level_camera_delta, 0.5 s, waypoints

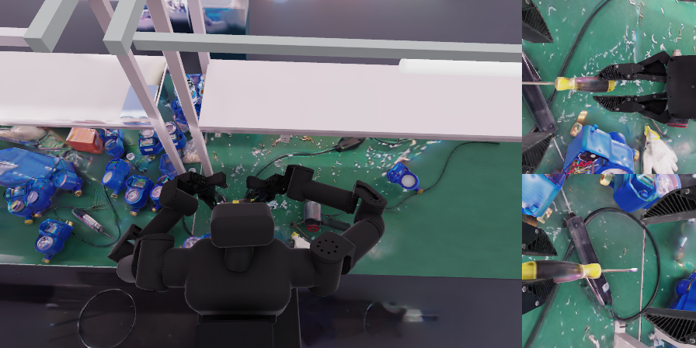R -32 1218 492, -56 82 -4, -6 1 100, 26. L -125 1168 481, 56 83 4, 6 1 -100, 99. Camera 1355, 2 89 46, 100 -2 0

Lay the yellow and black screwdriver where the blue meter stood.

R500500500500500500474 L544545512499500498499
